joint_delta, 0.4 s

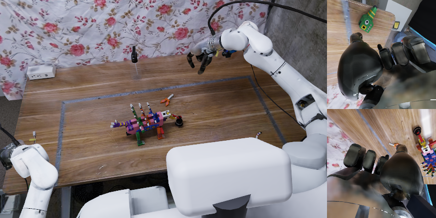R joints 1 -51 -45 -101 -21 -1 61, 624 -146 288, -10 12 -99, -95 -31 6, 37, tips 0 -148 240, 1 -194 240, 9 -149 145, 31 -152 139, 49 -153 126. L joints 89 46 -25 -131 66 48 -63, 368 562 139, 1 0 -100, 45 89 0, 57, tips -38 139 229, -37 207 226, -17 158 128, 3 162 122, 21 171 111. Camera -174 120 1060, 61 -9 -78, -15 -99 0

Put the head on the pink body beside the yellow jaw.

R515486476494513491486502t500500500i500500500 L499509508513499518502503i500500500r500500500
